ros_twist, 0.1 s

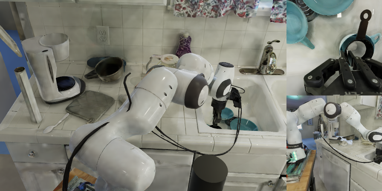R 725 -130 79, -6 -3 -100, -92 -38 7, 15. Camera -381 -305 1095, 69 37 -62, 48 -88 0

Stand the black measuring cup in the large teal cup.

twist: {linear: {x: -0.024, y: -0.006, z: 0.189}, angular: {x: 0.01, y: 0.00, z: 0.04}}
gripper: {position: 0.044}
